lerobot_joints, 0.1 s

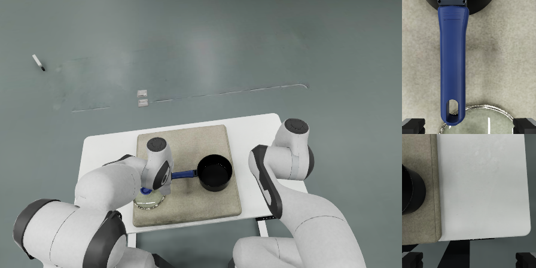R joints -5 -40 -7 -160 -6 119 36, 312 -321 301, -1 0 -100, 1 -100 0, 78. L joints -10 -10 -11 -159 -2 149 112, 359 121 162, 0 2 -100, -100 -6 0, 76. Camera -83 -38 1177, 54 0 -84, -4 -100 -2
{"right_j1.pos": -5.4, "right_j2.pos": -40.4, "right_j3.pos": -7.5, "right_j4.pos": -160.0, "right_j5.pos": -5.6, "right_j6.pos": 119.1, "right_j7.pos": 36.3, "right_grip.pos": 100, "left_j1.pos": -9.9, "left_j2.pos": -9.6, "left_j3.pos": -11.0, "left_j4.pos": -159.1, "left_j5.pos": -1.7, "left_j6.pos": 149.2, "left_j7.pos": 112.5, "left_grip.pos": 98}

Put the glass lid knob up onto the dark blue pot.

{"right_j1.pos": -5.4, "right_j2.pos": -40.4, "right_j3.pos": -7.5, "right_j4.pos": -160.0, "right_j5.pos": -5.6, "right_j6.pos": 119.1, "right_j7.pos": 36.3, "right_grip.pos": 100, "left_j1.pos": -8.2, "left_j2.pos": -12.5, "left_j3.pos": -6.4, "left_j4.pos": -164.1, "left_j5.pos": -3.3, "left_j6.pos": 151.4, "left_j7.pos": 120.4, "left_grip.pos": 100}
